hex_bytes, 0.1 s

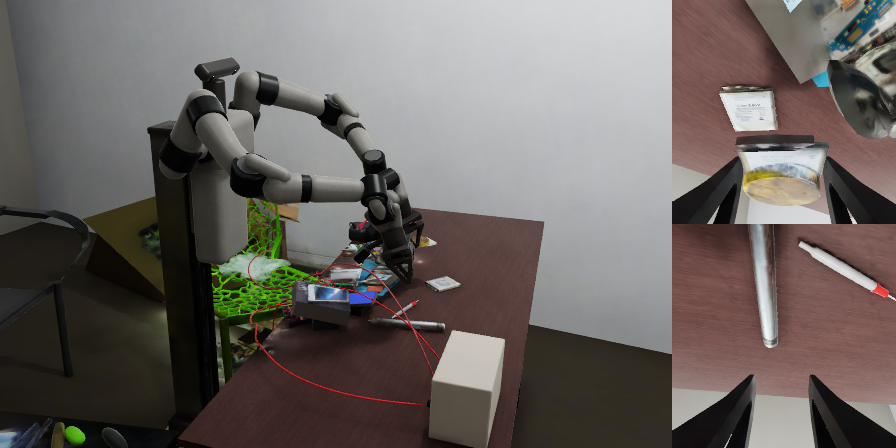R 177 691 1516, 34 94 -6, 17 0 99, 34. L 208 688 1750, 31 94 15, -45 0 90, 50. Camera 823, 0 34 94, 100 0 0

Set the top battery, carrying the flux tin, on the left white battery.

8008008008008008009B178A79A85E7F77F97B9E2F
